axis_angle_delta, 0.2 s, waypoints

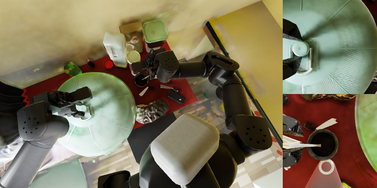R 453 -92 116, 1 12 -99, 100 -4 0, 26. L 383 328 261, -4 -4 -100, -100 6 4, 37. Camera 207 68 958, 18 -8 -98, -40 -92 0

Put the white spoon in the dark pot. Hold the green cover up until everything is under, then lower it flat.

right position: 0.0 0.0 0.4; rotation: -0.34 -0.94 -0.06 0.3; gripper: 2.6
left position: 0.9 0.1 1.0; rotation: 0.07 -1.00 0.03 2.0; gripper: 0.0
